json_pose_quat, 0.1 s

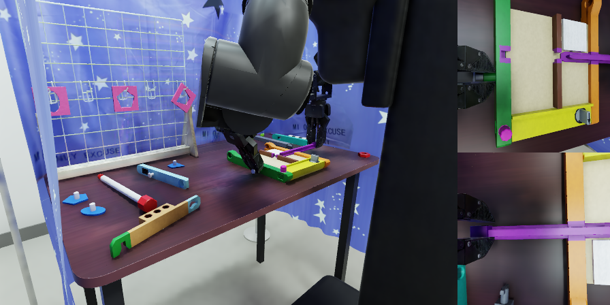R 240 -269 38, 1 -6 -100, 100 -2 1, 22. L 201 78 27, -1 -51 -86, -100 1 0, 15. Camera -332 594 281, 76 -59 -27, -61 -79 -1
{"right": {"position": [0.240, -0.269, 0.038], "rotation": [0.022, 0.713, 0.700, -0.018], "gripper": 0.022}, "left": {"position": [0.201, 0.078, 0.027], "rotation": [0.188, 0.678, -0.686, 0.185], "gripper": 0.015}}

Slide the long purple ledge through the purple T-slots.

{"right": {"position": [0.240, -0.273, 0.037], "rotation": [0.027, 0.716, 0.697, -0.021], "gripper": 0.000}, "left": {"position": [0.202, 0.079, 0.026], "rotation": [0.184, 0.680, -0.686, 0.184], "gripper": 0.000}}
